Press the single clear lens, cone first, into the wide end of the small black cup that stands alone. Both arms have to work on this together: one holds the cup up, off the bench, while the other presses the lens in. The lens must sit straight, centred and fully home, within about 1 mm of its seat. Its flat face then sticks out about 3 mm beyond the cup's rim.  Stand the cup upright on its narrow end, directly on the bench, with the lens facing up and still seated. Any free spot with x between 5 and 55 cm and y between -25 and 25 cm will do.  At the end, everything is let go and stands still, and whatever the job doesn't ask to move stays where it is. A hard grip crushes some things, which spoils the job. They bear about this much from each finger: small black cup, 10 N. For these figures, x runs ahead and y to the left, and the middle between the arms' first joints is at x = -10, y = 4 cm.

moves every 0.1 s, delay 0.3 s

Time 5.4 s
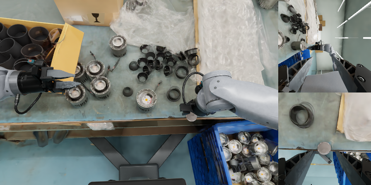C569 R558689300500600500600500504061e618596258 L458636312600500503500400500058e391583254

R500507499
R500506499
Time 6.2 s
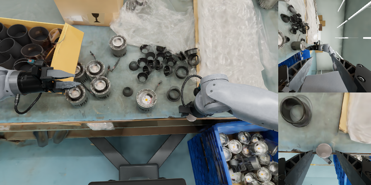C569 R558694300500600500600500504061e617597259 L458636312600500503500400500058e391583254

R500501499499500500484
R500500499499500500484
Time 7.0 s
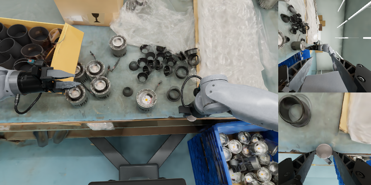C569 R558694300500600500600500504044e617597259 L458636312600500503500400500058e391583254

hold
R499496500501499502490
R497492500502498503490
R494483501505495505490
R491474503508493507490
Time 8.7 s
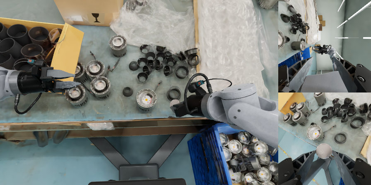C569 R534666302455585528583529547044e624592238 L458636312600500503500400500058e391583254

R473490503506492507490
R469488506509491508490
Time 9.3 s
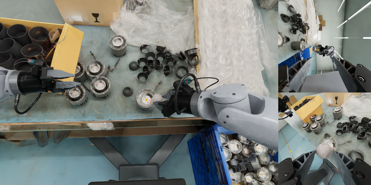C569 R519659305438572531570533564044e623593244 L458636312600500503500400500058e391583254

R475491505506493506490
R469487507509491509490
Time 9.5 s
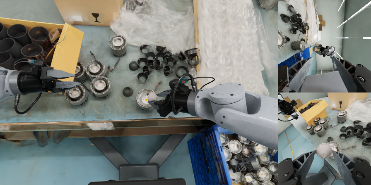C569 R514656306432566532565533569044e622594246 L458636312600500503500400500058e391583254

R475491505507493507490
R475492504506493506490
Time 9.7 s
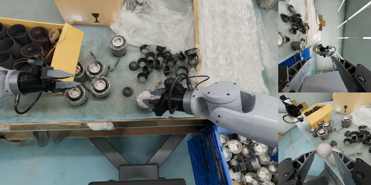C569 R509654307428562531560533573044e621594250 L458636312600500503500400500058e391583254

R469488506508491508490
R474490505507493507490
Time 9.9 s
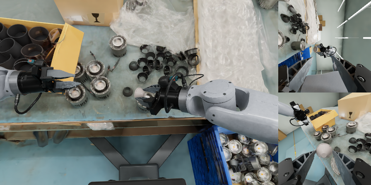C569 R503652308422555530553532578044e620595254 L458636312600500503500400500058e391583254

R474490505507493507490
R469487506509491509490
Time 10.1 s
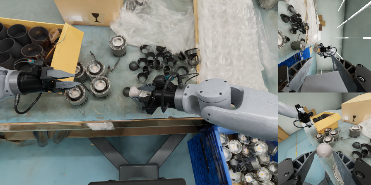C569 R498650308418550528547531582044e618596257 L458636312600500503500400500058e391583254

R475490506507492507490
R474490505507492506490
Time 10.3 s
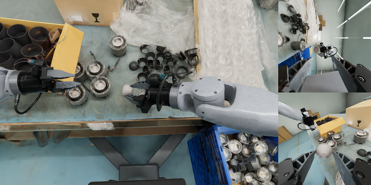C569 R493648309414544527542529586044e616597261 L458636312600500503500400500058e391583254

R469486507509491508490
R473489505507493507490
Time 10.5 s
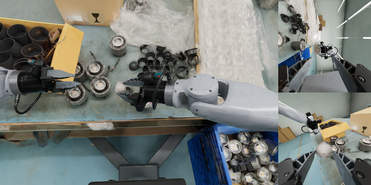C569 R487645310410537524535527590044e614599265 L458636312600500503500400500058e391583254

R476491504507493507490
R476490504508492508490
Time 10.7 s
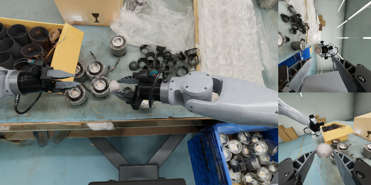C569 R482643311407531520528523593044e611600269 L458636312600500503500400500057e391583254

R477492505507493507490
R480494503506493506490
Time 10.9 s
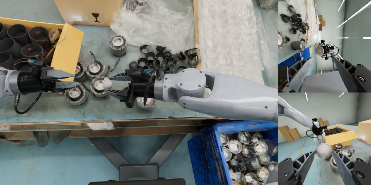C569 R477641312405525517522520595044e607601273 L458636312600500503500400500057e391583254

R484494501506493506490
R487495502506494506490
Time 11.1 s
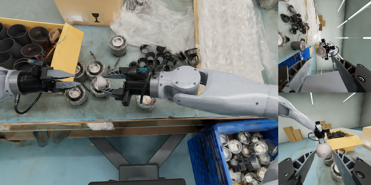C569 R472639313402518512515515598044e603603277 L458636312600500503500400500057e391583254

R489497502505496505490
R493499502503498503490
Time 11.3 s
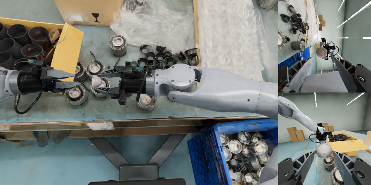C569 R469638312401514509511513599044e601604279 L458636312600500503500400500057e391583254

R494498500503497503490
R494497500504496503490
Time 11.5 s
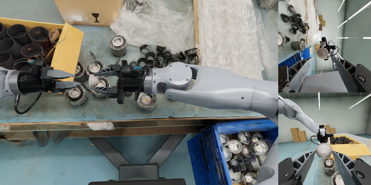C569 R467637313401510506506509599044e599605281 L458636312600500503500400500057e391583254

R493498501504496504490
R493497501504496504490
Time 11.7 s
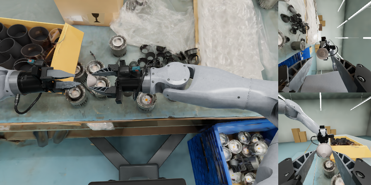C569 R466637313400508504505507600044e597606281 L458636312600500503500400500057e391583254

R495499501502498502490
R496498501502498502490
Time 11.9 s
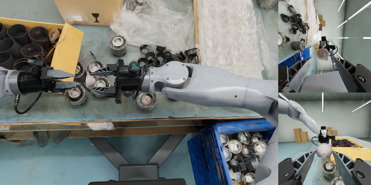C569 R465637312400505501502505600044e596607282 L458636312600500503500400500057e391583254

R495498501503498503490
R496498502502499502490
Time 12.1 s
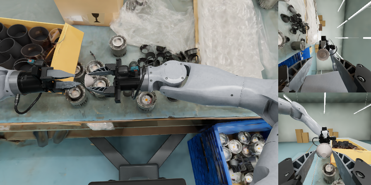C569 R464637312400503499499503600044e595608283 L458636312600500503500400500057e391583254

R498499500
R499498501
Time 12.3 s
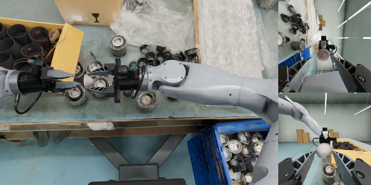C569 R463636312400501498498501600044e594608284 L458636312600500503500400500057e391583254

R499498501
R499498501
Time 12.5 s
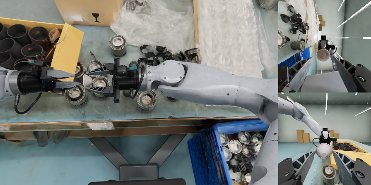C569 R463636312400500497497501600044e593609284 L458636312600500503500400500057e391583254

hold
hold
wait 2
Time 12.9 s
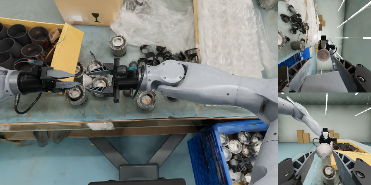C569 R462636312400500497497501600044e593609284 L458636312600500503500400500057e391583254

R497500500
R493500499
R494500499
R495500499
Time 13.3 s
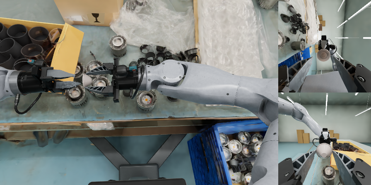C569 R462636312400500497497500600044e593609284 L458636312600500503500400500057e391583254

R495501500
R494501500
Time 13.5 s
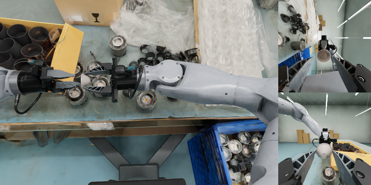C569 R461636312400500497497500600044e592609285 L458636312600500503500400500057e391583254

R495501500
R495501500
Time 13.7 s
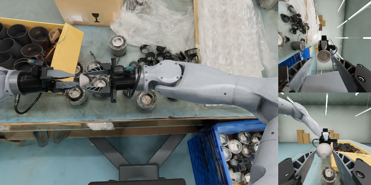C569 R460636312400500497497500600044e591609285 L458636312600500503500400500057e391583254

R495501500 Le502497504
R496501500 Le503497504
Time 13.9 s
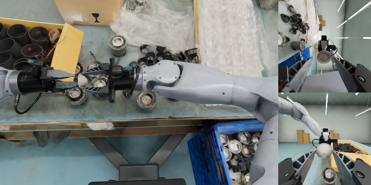C569 R459636312400500497497500600044e590609286 L458636312600500503500400500057e391583254

R498501500 L500500500500500500460
L499500500500500500460
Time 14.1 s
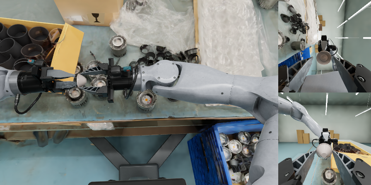C569 R458636312400500497497500600044e590610286 L458636312600500503500400500057e392583255

L499500500500500500460
L500501500500500500460
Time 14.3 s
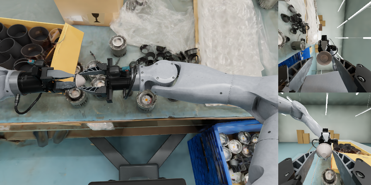C569 R457636312400500497497500600044e589610286 L458636312600500503500400500044e392583255

L500501500500500500460
hold
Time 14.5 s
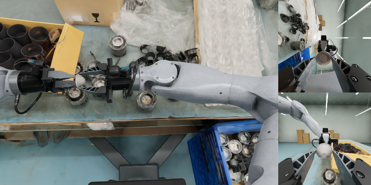C569 R457636312400500497497500600044e589610286 L458636312600500503500400500044e392583255

hold
hold
